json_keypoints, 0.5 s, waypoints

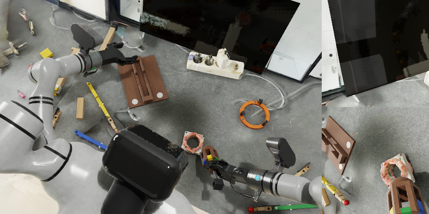R 221 -112 129, -5 70 -72, -11 -72 -69, 26. L 425 326 136, 78 -21 -58, -26 -97 1, 66. Camera 2 -65 1013, 32 19 -93, 51 -86 0
{"right": {"points": [226.8, -196.1, 214.5, 223.3, -96.0, 144.6, 218.4, -128.9, 112.8]}, "left": {"points": [330.9, 351.6, 206.0, 413.9, 284.9, 136.2, 435.9, 367.6, 135.7]}}

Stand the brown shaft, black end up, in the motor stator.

{"right": {"points": [291.0, -131.3, 252.0, 277.7, -43.1, 171.0, 265.3, -55.8, 161.7]}}
